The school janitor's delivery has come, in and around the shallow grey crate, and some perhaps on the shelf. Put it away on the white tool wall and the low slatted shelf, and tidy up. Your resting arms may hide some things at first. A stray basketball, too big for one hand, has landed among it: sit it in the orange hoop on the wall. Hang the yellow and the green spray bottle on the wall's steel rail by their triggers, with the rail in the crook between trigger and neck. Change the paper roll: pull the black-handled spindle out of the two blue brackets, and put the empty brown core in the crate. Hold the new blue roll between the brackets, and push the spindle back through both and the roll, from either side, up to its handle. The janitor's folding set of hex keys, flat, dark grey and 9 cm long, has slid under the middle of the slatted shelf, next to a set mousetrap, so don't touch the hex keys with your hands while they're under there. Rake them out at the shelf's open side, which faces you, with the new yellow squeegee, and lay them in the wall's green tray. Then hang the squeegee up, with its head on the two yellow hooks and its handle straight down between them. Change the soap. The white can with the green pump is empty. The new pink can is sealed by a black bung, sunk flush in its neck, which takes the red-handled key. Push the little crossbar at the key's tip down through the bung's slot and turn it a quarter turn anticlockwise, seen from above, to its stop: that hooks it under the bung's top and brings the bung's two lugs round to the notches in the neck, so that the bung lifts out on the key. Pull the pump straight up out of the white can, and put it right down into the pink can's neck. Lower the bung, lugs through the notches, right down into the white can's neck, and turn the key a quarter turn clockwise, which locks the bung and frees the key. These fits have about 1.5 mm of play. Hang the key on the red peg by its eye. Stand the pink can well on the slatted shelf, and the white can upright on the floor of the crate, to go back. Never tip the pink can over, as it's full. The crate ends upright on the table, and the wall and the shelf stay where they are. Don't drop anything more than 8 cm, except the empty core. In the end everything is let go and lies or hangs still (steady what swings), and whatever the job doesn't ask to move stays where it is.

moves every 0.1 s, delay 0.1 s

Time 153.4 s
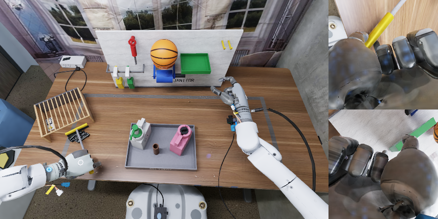C559 R554657376436542564429500429045e607640232 L418699296475593527572499569016e378624195

L528491488496492497490
L529491489496492497490
L531492488496493497490
L530492488496493497490
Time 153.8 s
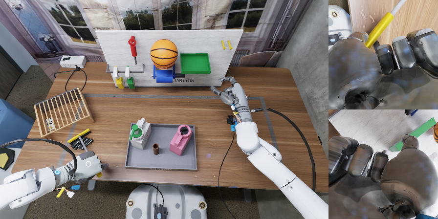C559 R554657376436542564429500429045e607640232 L428696292476595520564500576016e379625192

L531492488496494497490
L531493488497496497490
L530494488498497497490
L529494487497497497490
